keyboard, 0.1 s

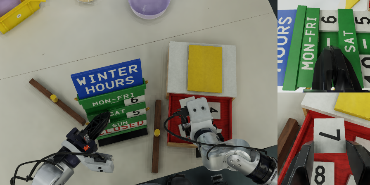R 140 861 229, -15 67 73, 97 -5 24, 41. L -74 727 184, 62 13 77, 5 98 -21, 0. Camera 939, 0 95 31, 100 0 0

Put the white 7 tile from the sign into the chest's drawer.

R> k1 x41
